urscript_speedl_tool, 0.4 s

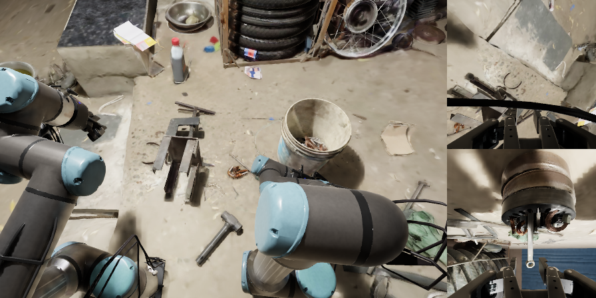R 411 846 362, 92 32 -25, 26 1 97, 39. L -361 553 462, 1 87 49, -61 -39 69, 30. Camera 989, 1 83 56, 100 -1 0

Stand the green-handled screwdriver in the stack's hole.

speedl(in_tool([0.000, 0.000, -0.001, 0.00, 0.00, 0.00]), a=5) # right
rq_move(139) # right
speedl(in_tool([0.000, 0.000, 0.000, 0.00, 0.00, 0.00]), a=5) # left
rq_move(169) # left
